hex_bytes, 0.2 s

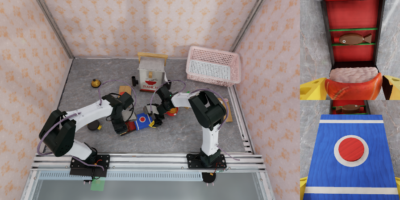R -3 912 405, -72 64 -26, -33 0 94, 78. L -161 871 346, -1 100 -2, 40 -1 -92, 60. Camera 939, 1 86 50, 100 -1 0

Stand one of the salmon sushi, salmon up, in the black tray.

8008008008008008004257FD8008047FD7F9802653
